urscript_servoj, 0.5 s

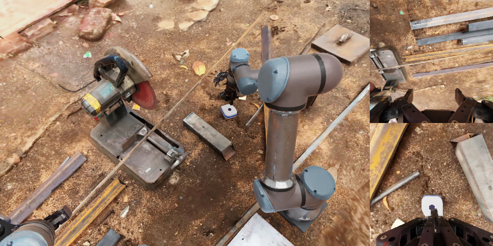R joints 58 -64 112 -138 -90 -9, 535 -510 101, 0 0 -100, 38 93 0, 1. L joints 73 -127 111 -104 -81 -14, 371 398 549, 52 0 -85, -1 100 0, 88. Camera 0 272 1277, 42 -37 -83, -67 -74 0
servoj([1.0068, -1.1119, 1.9539, -2.4045, -1.5690, -0.1633]) # right
rq_move(253) # right
servoj([1.2766, -2.2244, 1.9436, -1.8066, -1.4210, -0.2499]) # left
rq_move(0) # left

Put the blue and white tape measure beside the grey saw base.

servoj([1.0037, -1.0893, 1.9635, -2.4388, -1.5690, -0.1664]) # right
rq_move(135) # right
